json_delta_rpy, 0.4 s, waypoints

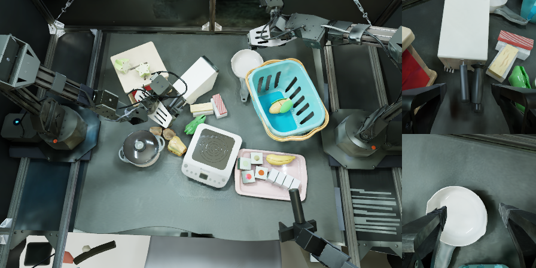R 299 -163 103, 42 24 -88, 26 -96 -14, 63. L 98 121 48, 51 -53 -68, -70 -72 4, 63. Camera -314 6 909, 34 2 -94, 3 -100 -1

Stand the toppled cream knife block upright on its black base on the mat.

{"right": {"rotation": {"roll": 0.0, "pitch": -0.1, "yaw": 0.0}}, "left": {"position": {"x": 1.0, "y": -3.2, "z": -3.8}, "rotation": {"roll": -0.2, "pitch": -0.1, "yaw": -0.6}, "grip": 0.74}}
